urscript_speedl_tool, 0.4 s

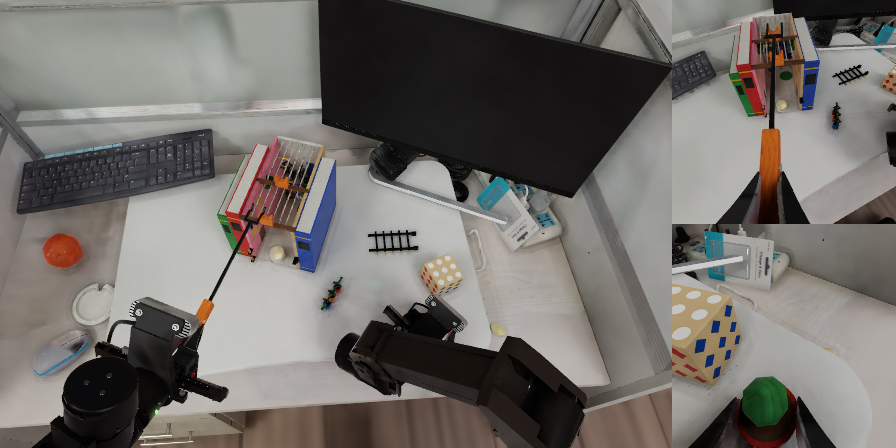R 201 819 255, 68 42 60, 66 0 -75, 37. L -191 604 179, 28 52 81, 94 2 -34, 14. Camera 851, 0 87 49, 100 0 0

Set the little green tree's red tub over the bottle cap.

speedl(in_tool([-0.019, -0.170, -0.197, 0.44, 0.00, -0.23]), a=5) # right
rq_move(179) # right
speedl(in_tool([0.000, 0.000, 0.000, 0.00, 0.00, 0.00]), a=5) # left
rq_move(255) # left
